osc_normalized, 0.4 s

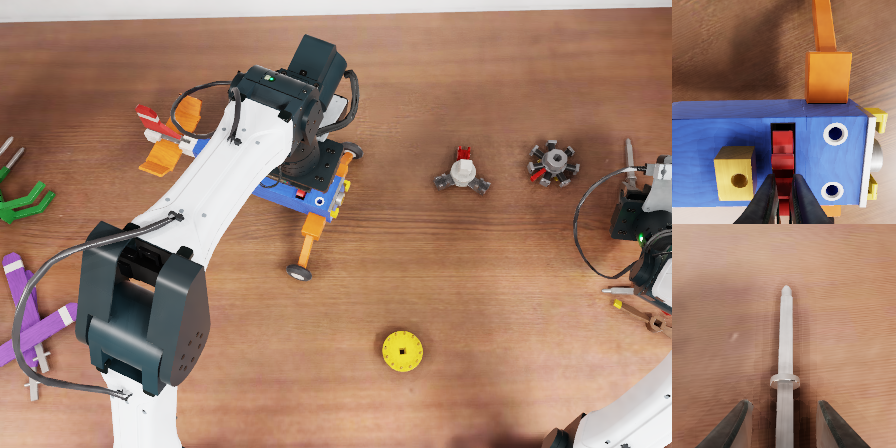R 399 -441 24, 83 -12 -55, -14 -99 1, 32. L 395 59 121, 14 -5 -99, -39 -92 -1, 9. Camera 24 20 904, 36 0 -93, -3 -100 -1

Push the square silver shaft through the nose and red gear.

[0.004, -0.003, -0.001, 0.000, 0.000, 0.000, 0.34, 0.000, -0.004, -0.002, 0.000, 0.000, 0.000, 1.00]
